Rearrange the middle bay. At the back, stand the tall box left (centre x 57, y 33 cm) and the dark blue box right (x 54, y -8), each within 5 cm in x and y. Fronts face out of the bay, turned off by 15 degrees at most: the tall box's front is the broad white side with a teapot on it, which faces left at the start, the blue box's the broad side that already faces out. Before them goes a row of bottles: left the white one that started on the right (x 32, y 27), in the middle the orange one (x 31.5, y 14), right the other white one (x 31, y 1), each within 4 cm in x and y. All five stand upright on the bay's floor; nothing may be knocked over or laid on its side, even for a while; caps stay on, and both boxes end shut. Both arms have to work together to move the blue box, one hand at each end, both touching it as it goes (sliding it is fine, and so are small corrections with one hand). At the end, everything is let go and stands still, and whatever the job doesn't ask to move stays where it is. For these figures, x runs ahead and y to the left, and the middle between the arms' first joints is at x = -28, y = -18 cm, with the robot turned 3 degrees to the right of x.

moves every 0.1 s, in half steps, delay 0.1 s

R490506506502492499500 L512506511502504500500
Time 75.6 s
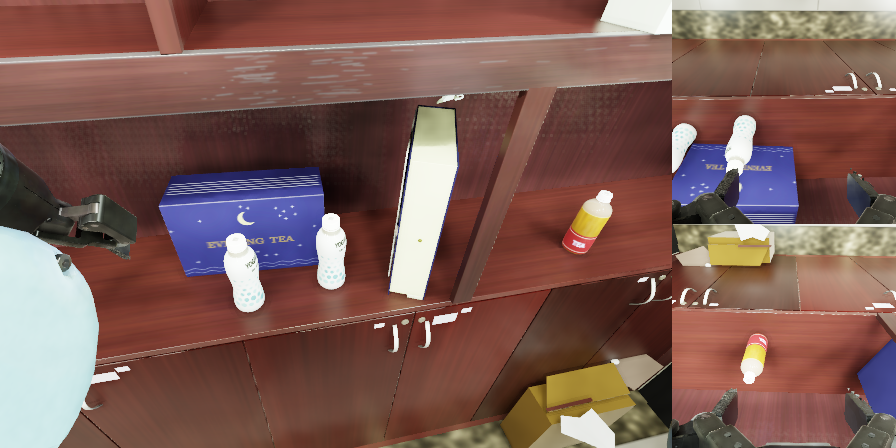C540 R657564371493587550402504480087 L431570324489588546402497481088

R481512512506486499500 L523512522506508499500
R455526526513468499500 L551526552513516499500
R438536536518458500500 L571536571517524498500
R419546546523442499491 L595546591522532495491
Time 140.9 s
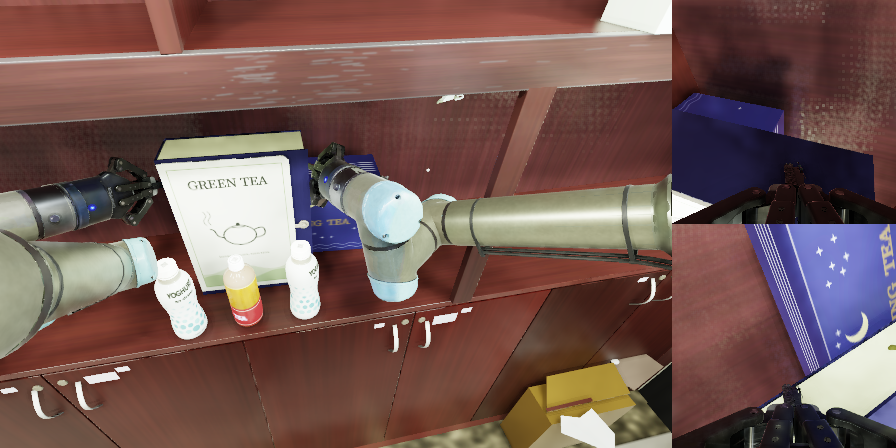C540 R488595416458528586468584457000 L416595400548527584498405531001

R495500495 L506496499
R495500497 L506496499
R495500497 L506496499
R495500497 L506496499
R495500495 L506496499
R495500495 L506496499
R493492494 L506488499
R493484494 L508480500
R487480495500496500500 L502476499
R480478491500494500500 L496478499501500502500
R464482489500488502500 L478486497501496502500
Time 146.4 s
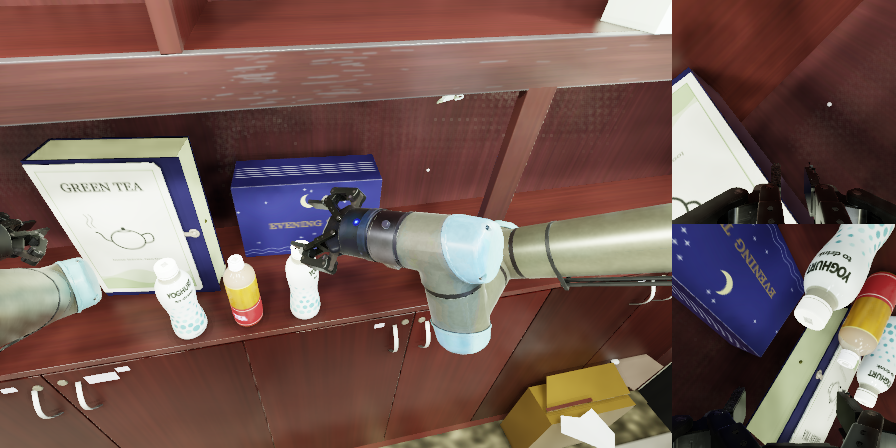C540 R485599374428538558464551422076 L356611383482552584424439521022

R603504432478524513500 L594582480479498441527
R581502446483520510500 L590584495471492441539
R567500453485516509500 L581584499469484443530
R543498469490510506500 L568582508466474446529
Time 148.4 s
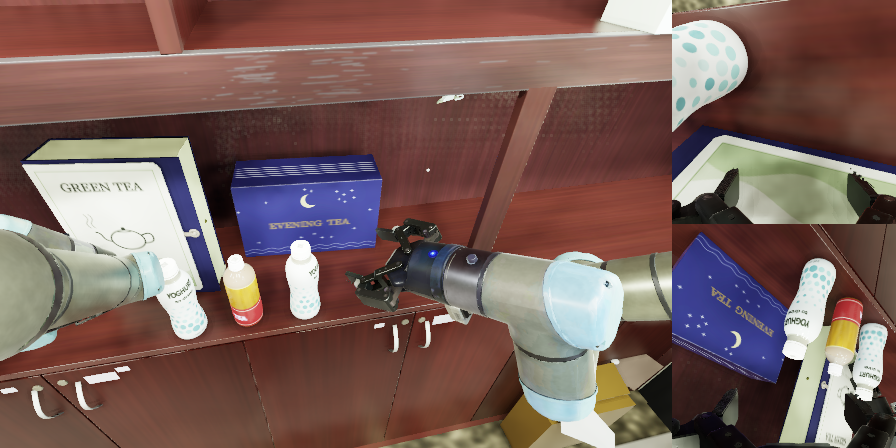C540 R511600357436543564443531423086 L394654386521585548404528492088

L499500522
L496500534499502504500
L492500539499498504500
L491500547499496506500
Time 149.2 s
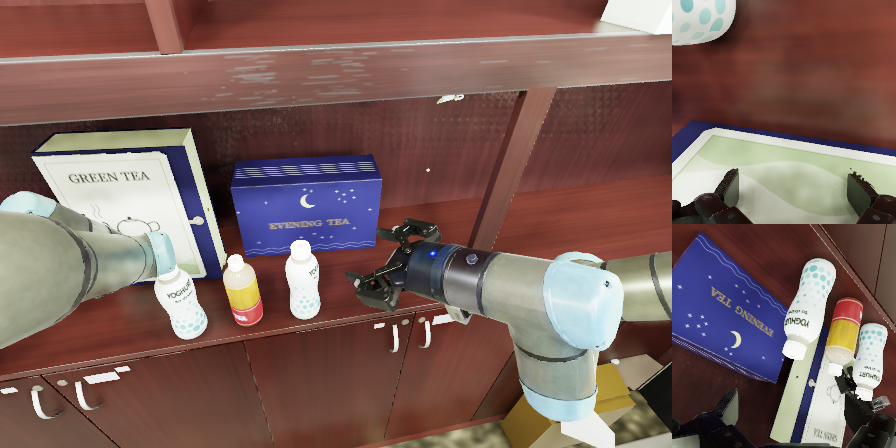C540 R511600357436543564443531423086 L391654400515587547403523489088

L488500549499492506500
L488500549498492508500
L490500549497492505500
L491502545497494505500
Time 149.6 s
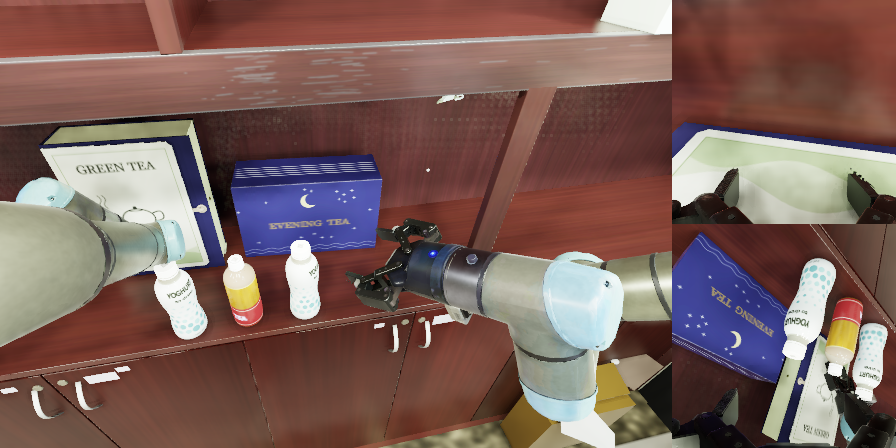C540 R511600357436543564443531423086 L389654409509588547403518484088

L492500541497494505500
L493502529499496504500
L495500521
L498502508
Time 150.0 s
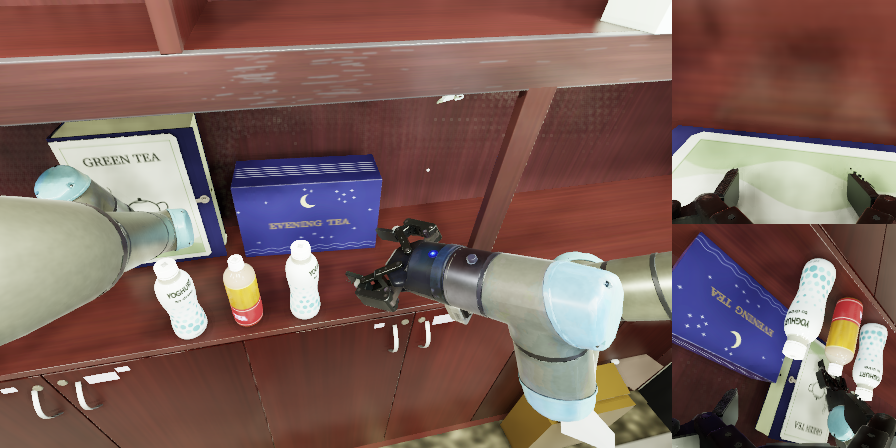C540 R511600357436543564443531423086 L388655416505589546403515480088

hold
hold
hold
L500500492
L502498484
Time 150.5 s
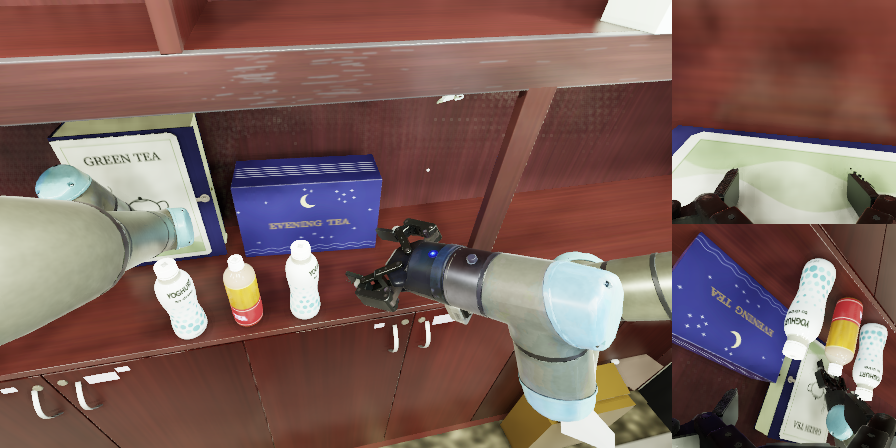C540 R511600357436543564443531423086 L387655416505589546403516480088

L504484460
L504472441503500503500
L501450412507502506500
L499436395511504507500
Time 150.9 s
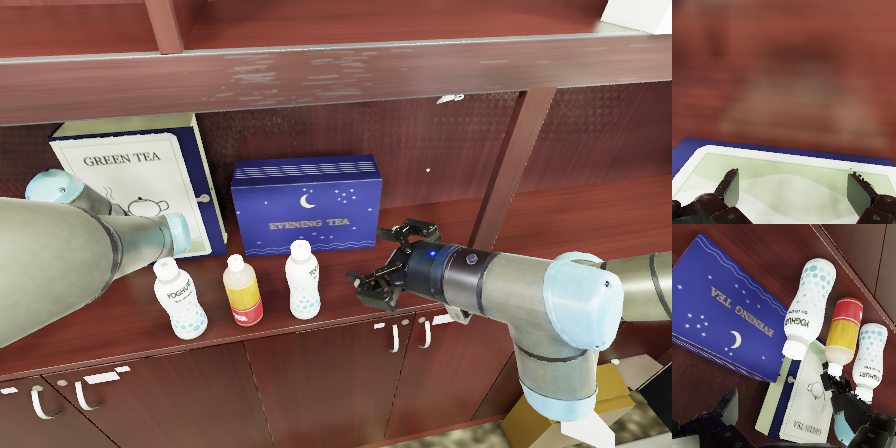C540 R511600357436543564443531423086 L388653410505589546403515480088

L495418377515506508500
L496414373517506508500
L494410371516506510500
L494412371514506512500
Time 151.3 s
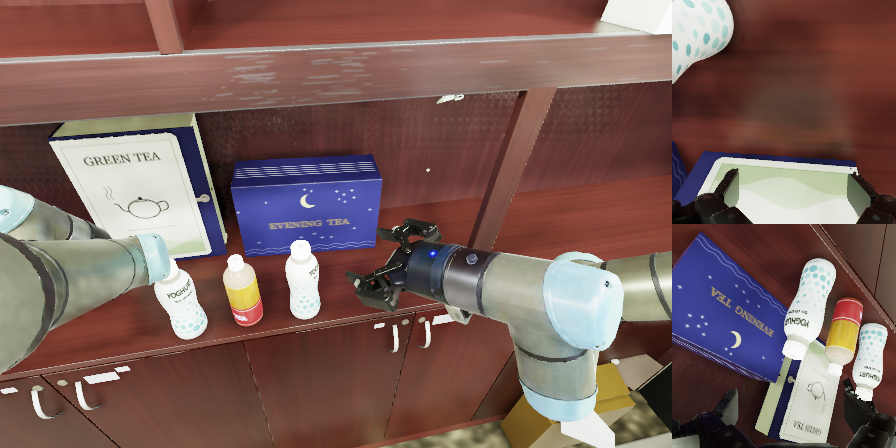C540 R511600357436543564443531423086 L388638386502584554402512485088

L494414371514506512500
L496414373516504512500
L495420384514504510500
L497426394512504511500
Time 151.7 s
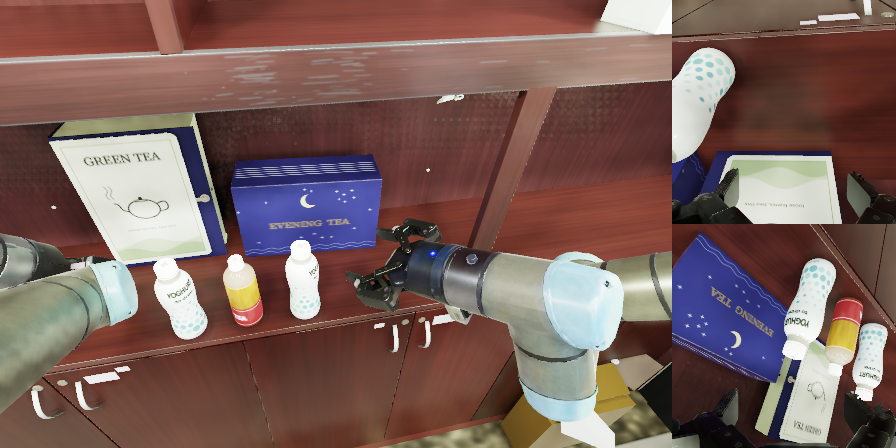C540 R511600357436543564443531423086 L387623363498579561401506489088

L496442415508504508500
L497454427508502508500
L497470452505502505500
L500480467
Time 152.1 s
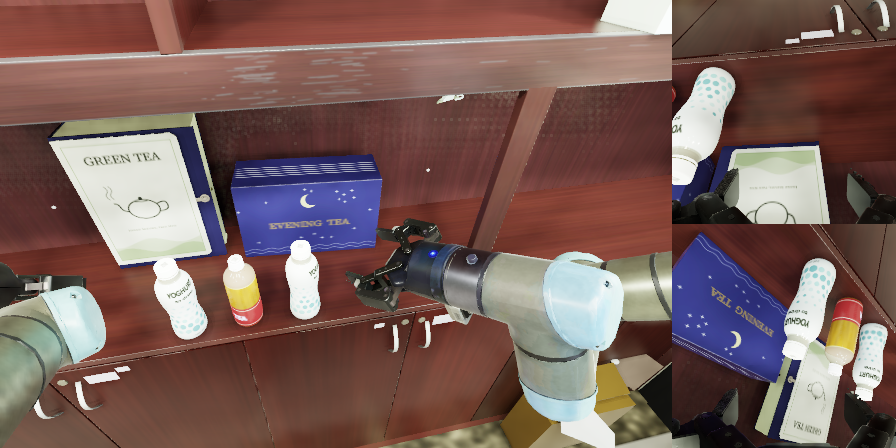C540 R511600357436543564443531423086 L387613347495575566400501491088

L499490487
L499496494
hold
hold
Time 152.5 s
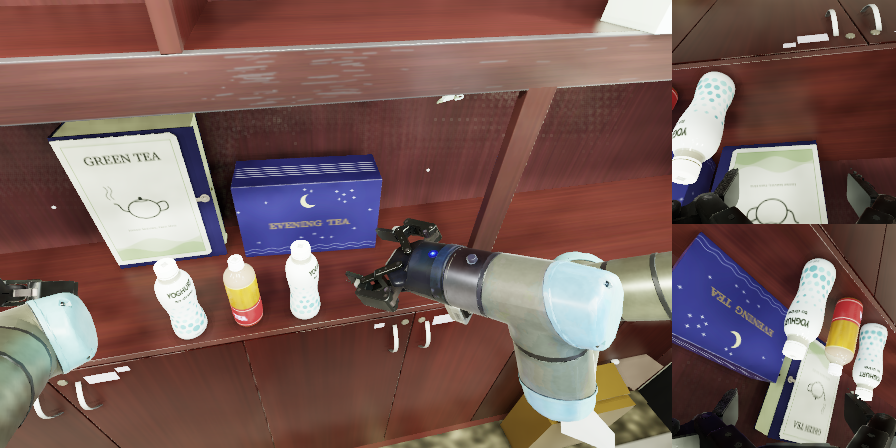C540 R511600357436543564443531423086 L387611345495575566400500492088

hold
hold
hold
hold
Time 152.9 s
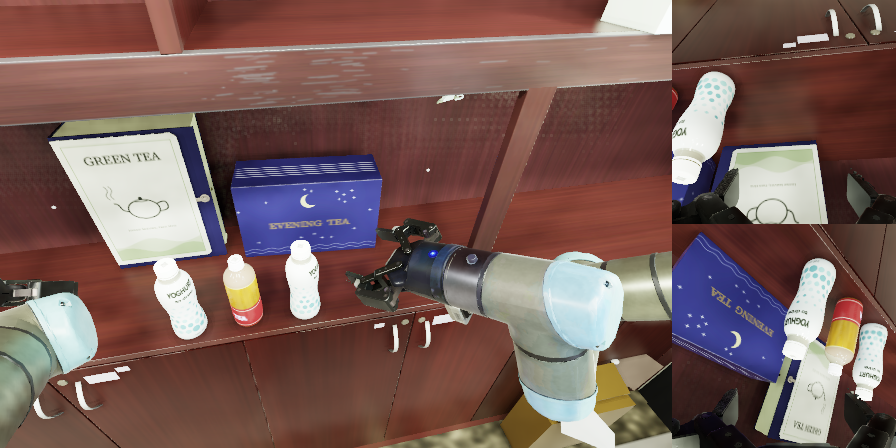C540 R511600357436543564443531423086 L387611345495575566400500492088

hold
hold
hold
hold
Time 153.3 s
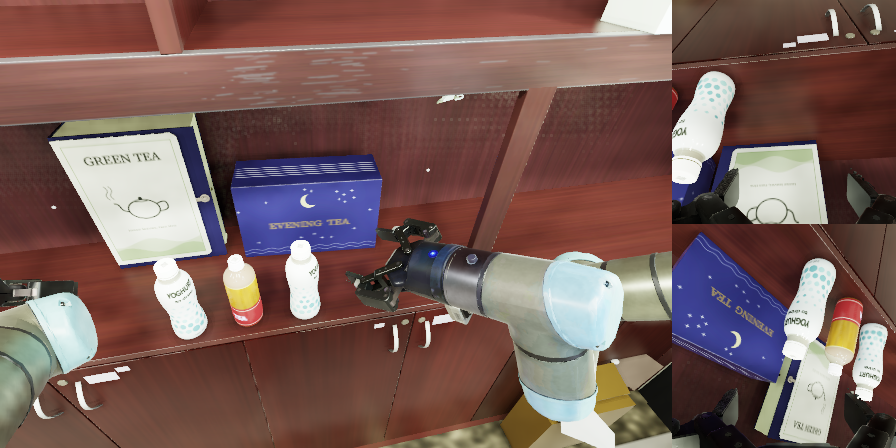C540 R511600357436543564443531423086 L387611345495575566400500492088

hold
hold
hold
hold
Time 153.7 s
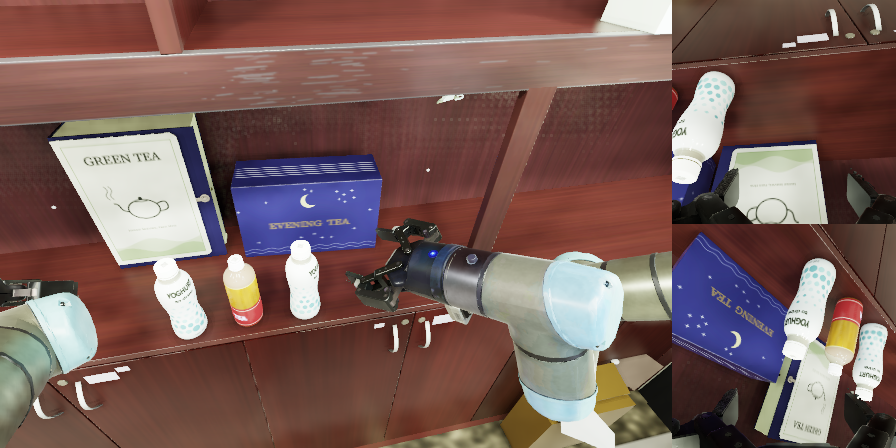C540 R511600357436543564443531423086 L387611345495575566400500492088

done
